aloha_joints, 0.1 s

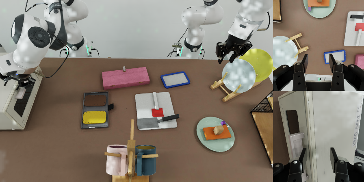R joints 21 0 -20 -115 -42 107 22, 547 -540 235, 0 -63 -78, -4 -78 63, 44. L joints -1 -18 -6 -115 -2 99 -7, 470 385 319, 0 0 -100, 8 -100 0, 50. Camera 1059 -28 894, -59 3 -81, 2 100 3
[-0.009, -0.310, -0.105, -2.006, -0.040, 1.726, -0.120, 0.57, 0.367, -0.004, -0.345, -2.014, -0.731, 1.873, 0.381, 0.50]

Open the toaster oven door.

[-0.009, -0.310, -0.105, -2.006, -0.040, 1.726, -0.120, 0.57, 0.361, -0.003, -0.351, -2.027, -0.723, 1.903, 0.342, 0.50]
